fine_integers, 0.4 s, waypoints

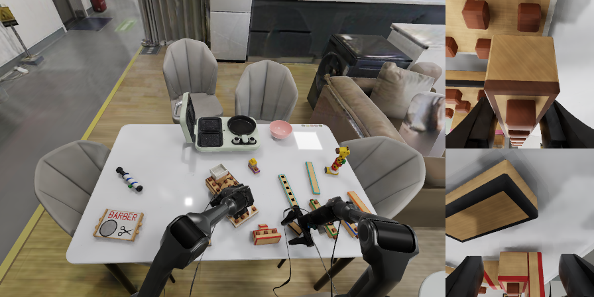R 267 -209 34, -4 61 -79, -100 -9 -1, 59. L 421 53 69, 53 33 -78, -55 83 -2, 31. Camera -74 79 875, 69 -4 -73, -3 -100 2
26747,-20875,3437,-19311,17600,6490,5928,42145,5277,6885,-7288,23755,2235,3093

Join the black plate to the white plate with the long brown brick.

26742,-20840,3497,-19180,17603,6545,5912,41751,5488,6085,-7315,23716,2184,1730
